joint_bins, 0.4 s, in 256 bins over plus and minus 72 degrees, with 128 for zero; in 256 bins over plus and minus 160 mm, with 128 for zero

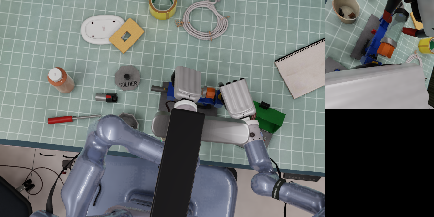R joints 28 -77 27 -113 -56 52 -58, 427 -139 178, 25 41 -87, 83 37 42, 0, tips -11 85 138, -27 100 135, -27 76 81, -46 82 80, -64 89 75. L joints -101 -106 -39 -85 -23 95 81, 429 -38 180, 8 -17 -98, 100 -3 9, 31, tips 13 69 143, 28 117 141, 26 80 79, 43 82 74, 61 89 69. Camera 141 7 1386, 18 2 -98, 13 -99 0

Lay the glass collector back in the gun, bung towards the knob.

128 128 128 128 128 128 128 0 128 128 128 128 128 128 128 128 128 128 128 128 128 128 128 129 126 130 130 129 127 127 0 128 128 128 128 128 128 128 128 128 128 128 128 128 128 128
